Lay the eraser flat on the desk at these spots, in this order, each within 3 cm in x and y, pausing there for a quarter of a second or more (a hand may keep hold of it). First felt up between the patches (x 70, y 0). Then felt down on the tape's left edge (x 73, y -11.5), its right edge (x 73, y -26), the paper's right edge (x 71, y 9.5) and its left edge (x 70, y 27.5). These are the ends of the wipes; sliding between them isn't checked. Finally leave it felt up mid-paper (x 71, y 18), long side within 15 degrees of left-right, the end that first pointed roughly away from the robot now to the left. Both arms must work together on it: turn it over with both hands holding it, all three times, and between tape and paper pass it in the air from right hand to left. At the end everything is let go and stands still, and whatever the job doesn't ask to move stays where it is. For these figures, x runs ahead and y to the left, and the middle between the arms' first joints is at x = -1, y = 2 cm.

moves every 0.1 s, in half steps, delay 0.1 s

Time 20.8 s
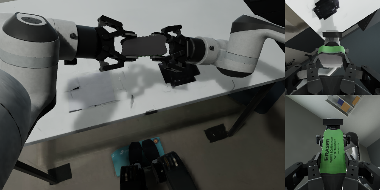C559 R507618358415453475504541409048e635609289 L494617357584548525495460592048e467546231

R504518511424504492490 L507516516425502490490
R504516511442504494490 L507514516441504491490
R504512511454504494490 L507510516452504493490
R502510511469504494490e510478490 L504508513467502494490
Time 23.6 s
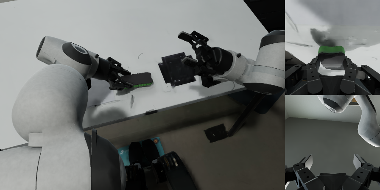C559 R526618360413451497503499400085e649600277 L488684376573567512480504598048e466586265

L504516513509498497490
R501500504 L504512513509498497490
L504512513509498497490
L504512513509498497490
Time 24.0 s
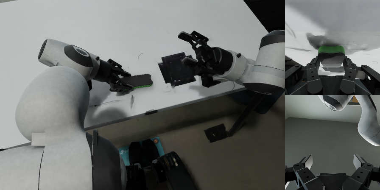C559 R526618360413451497503499400085e649600277 L488686376573568512480504598048e466587265

L504514513509498497490
R501500504 L504516513509498497490
R501500504 L502518511509498497490
L502518511508498499490
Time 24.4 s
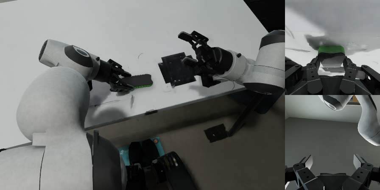C559 R526618360413451498503499400085e649600277 L488687376573567512480504598048e466588265

L502516511508498499490
L502516511508498499490
L502516511508498499490
L502516511508498499490
L501516508506498499490
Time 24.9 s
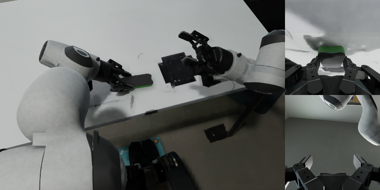C559 R526618360413451498503499400085e649600277 L488687377574566513480502598048e466588266

L499514504
L497512504
L497512504
L497512504
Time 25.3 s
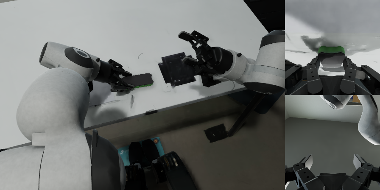C559 R526618360413451498503499400085e649600277 L488687377574566514480502598048e466589266

L500478500
L501444496500500500490
L504396487498502498490
L506350477499506494490
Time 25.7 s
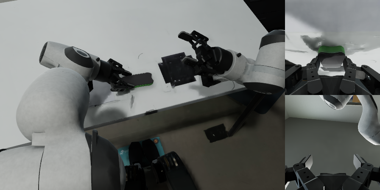C559 R526618361413451498503499400085e649600277 L488685378574566515480500598048e466586265

L511316459497508491490
L513302441496510489490
L512306421494512489490
L514316409492514486490
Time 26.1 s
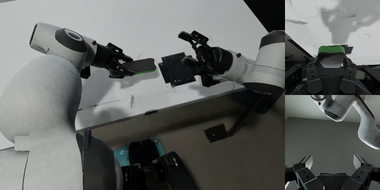C559 R526619361413450498503499400085e649600278 L490660378578561514484497599048e465577260

L518326402492514486490
L520332400492516486490
L519352404492514486490
L519368408492514488490
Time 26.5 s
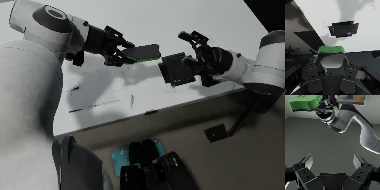C559 R526619361413450498503499400085e649601278 L493636370583555509491497600048e464566253

L515396417492510490490
L514418425491510492490
L512442435491508494490
L510458443491506496490
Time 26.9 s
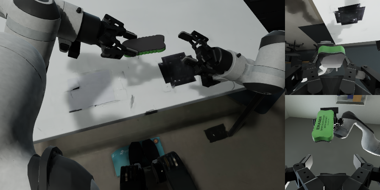C559 R526619361413450498503499400085e649601278 L494623365586551506495497600048e464560248

L507472450490504498490
L504478454490502498490
L504480456492502499490
L502480458492502499490
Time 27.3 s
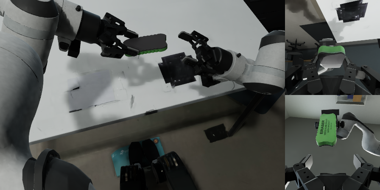C559 R526618361413450498503499400085e649601278 L495622364586550505496497600048e464559247

L502478458492502499490
L503478460492502499490
L503480462494502501490
L501486472
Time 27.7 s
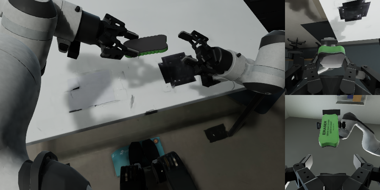C559 R526618361413450498503499400085e649600278 L495621361587550503497499600048e464558246

L501492482
L499500492
L500506500
L499508506
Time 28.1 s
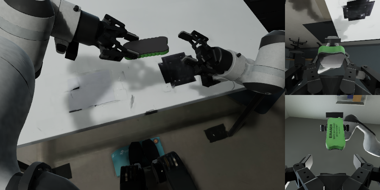C559 R526618361413450498503499400085e649600278 L495619358586550502497501600048e464555243

L499506508
L498504510
L498504510
L498504510
L498504510
L498502510
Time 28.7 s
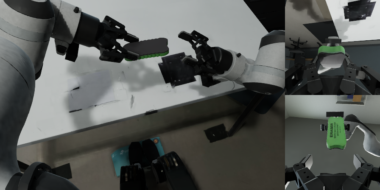C559 R526618361413450498503499400085e649600278 L495619357586550502497501600048e464555243

L498500510
L500498510
L501498508
L501500504
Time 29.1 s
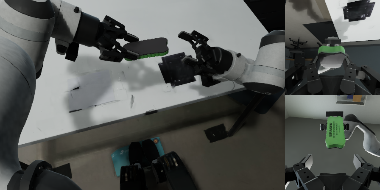C559 R526618361413450498503499400085e649600278 L495620358586550502497501600048e464556244

hold
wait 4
R478502496
R458506496
R430508493
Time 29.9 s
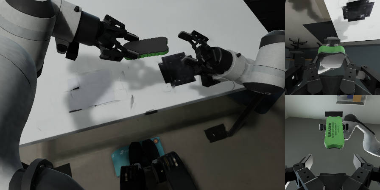C559 R525618360413450497504499400085e648601278 L495620359586550502497501600048e464556244

R410512494
R411510496
R424506503
R449502513497506506500
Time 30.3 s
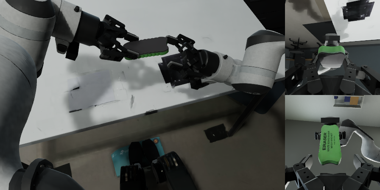C559 R513620357412453493507501400085e644601282 L495620359586550502497501600048e464556244

R468500519497508508500
R484498521495508507495
R490498521495508507495
R494496519495508507483
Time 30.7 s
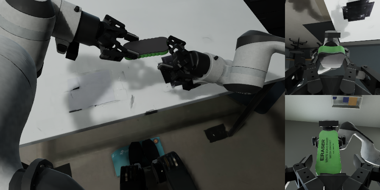C559 R509621357412453493508501400080e642602284 L495620359586550502497501600048e464556244

R493496517495508507488
R493496517495508505489
R493496517497508506500
R493498515497508506500
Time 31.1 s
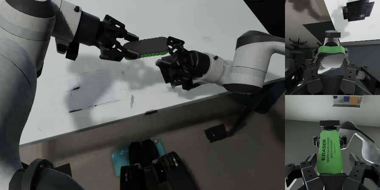C559 R509621358412452495506500400068e641603284 L495620359586550502497501600048e464556244

R494498509497506504500
R497498506
hold
hold
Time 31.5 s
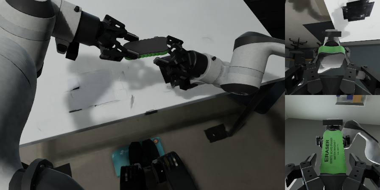C559 R508621359413450497504499400068e641604285 L495620359586550502497501600048e464556244

hold
R502500498502500500460
R502500498502500500460
R502500498500500500460
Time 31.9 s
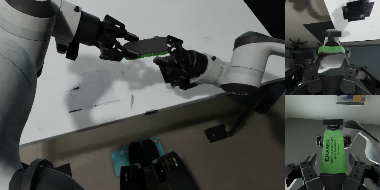C559 R508620359413450498503499400052e641604285 L495620359586550502497500600048e464556244

R502500498500498500460
R502500498500498500460
R502500498500498500460
R502500498500498500460
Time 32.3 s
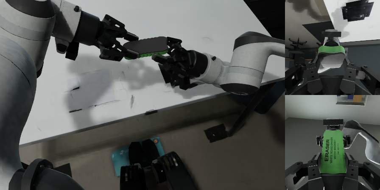C559 R508621359413450498503499400047e641604285 L495620359586550503497500600048e464556244

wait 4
R500500498510498500490 L501500496508500499490
R500500498518498499490 L501500496518500499490
R500500498538498501490 L501500496538500501490
R500500500555498502490 L499500496555500502490
R496500499573496501490 L495502493571498501490
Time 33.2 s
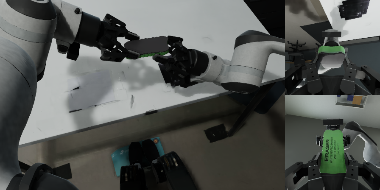C559 R509620360413451492502513401047e639604286 L496619359586550508498486599048e465553241

R492502497583494503490e449508533 L494502491581498502490
R491502496589494502490 L492504488589496504490
R491502496591494502490 L490504488591496504490
R491502496593494503490 L492504490591496504490
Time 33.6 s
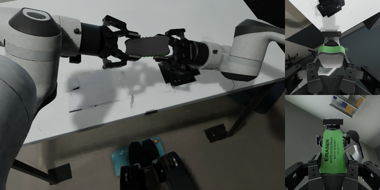C559 R509621360413458472501554416047e634605289 L496620359586542529499446584048e466548234

R492500499593494503490 L491502492591496504490
R492498501593496501490 L491502494591496502490
R492496501593496501490 L492500497591498502490
R491494503593498501490 L492498499591498502490
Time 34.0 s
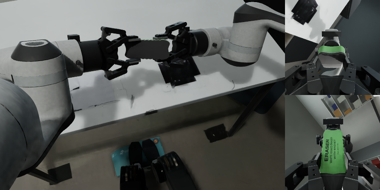C559 R509622359414474455501586449047e628605292 L496621358585525545499413550048e466545229

R491492503594498499490 L492496501593498503490
R493490505594500499490 L491494503593498501490
R493490507596500497490 L493494505594500499490
R494490509596502495490e486418485 L492496509594502499490
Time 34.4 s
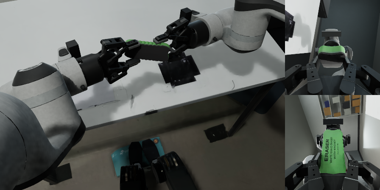C559 R509622358415494447497600494047e626601293 L496622356585505553502400506048e464546231

R492492511596504495490e494412479 L492498511594502497490
R492492511596506495490 L491500515596502497490
R492494513598508496490 L491500517596502497490
R496494511598510497490 L495500517596504497490
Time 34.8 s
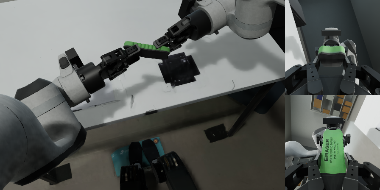C559 R508621358416517448495592539047e626592290 L495622356585483550505409460048e460552238

R500496512598510497490 L499502518596504497490
R502498511598510497490 L501504516596504497490
R503500509598510497490 L501504516596506497490
R501502506600510498490 L499506514598506499490
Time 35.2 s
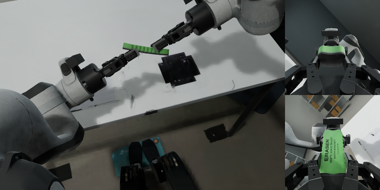C559 R508620359414536463493564577047e631584284 L495621357585463537507437423048e456563248

R499506504600510498490 L498508512597508501490
R498508502592510498490 L498508512587508502490
R498510502582508497490 L496510511579508502490
R497510504566508496490 L498508510563508501490
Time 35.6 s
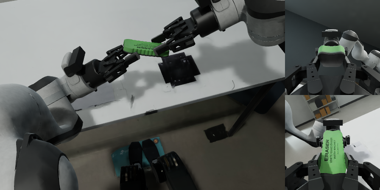C559 R509619359412545483494526597047e637579278 L496621358586453518507475403048e453575256

R497508504552508495490 L496508509549506501490
R497506504538506493490 L497506508535506498490
R495506503530506493490 L497504508527506499490
R496504501522506492490 L487502506518504499537
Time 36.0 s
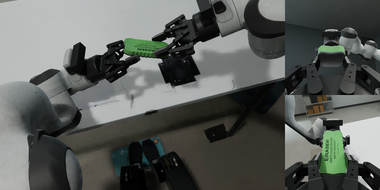C559 R509620360412546493495507600047e640578275 L496622359587451508505494400048e452582260

R496504501516504493490 L479502504513504498537
R496506499514504492490 L457500500504504499537
R498508498512504492490 L437500501498504498530
R506530509510504488490 L418498501488502498518
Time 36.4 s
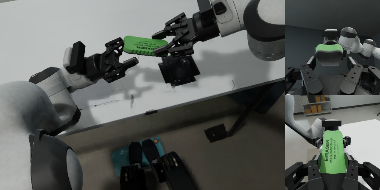C559 R508619361411546496497504600047e640578275 L494622358587451507505495400078e451583260

R516550523507504485490 L410496502478504496506
R533582553505508483490 L419496499470504497500
R545608579504512480490 L429494497466504496500
R550624596502512480490 L444494496466504498500
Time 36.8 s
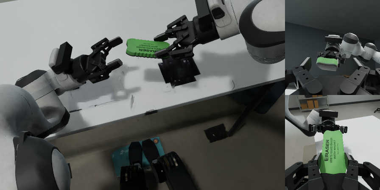C559 R512628365415552500501502600047e639577276 L483622359586451512505484401084e447583259

R546628604502512480490 L454490496464502497500
R540628603501512482490 L460490497462500499500
R537626600501512482490 L462488499462498499500
R530630591501510486490 L463488501460498499500
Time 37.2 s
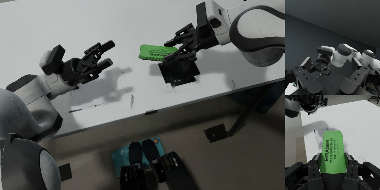C559 R521647378421561507509501600047e634581281 L479622358586453518502468405084e445579257

R527636586500508488490 L463488501460498499500
R519638573501506492490 L463488503460496499500
R511638563501504496490 L463490503460496499500
R500628547 L464490506460494497500
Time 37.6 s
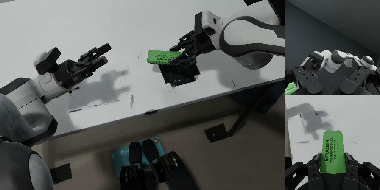C559 R527666388427567510514500599047e629586286 L476622357587457526502451413084e445574253

R496616534 L464488506460494497500
R491594525 L464488506460494497500
R490576521 L464488506460494497500
R491558517 L466486506462494495500
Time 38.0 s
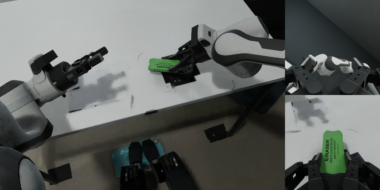C559 R527680390427567510514500599047e628594290 L474622357587463533502436423084e446569250

R491546515 L466486506462494495500
R494538513 L468488508460494495500
R494536513 L468488508460494495500
R494534513 L470488507464494496500
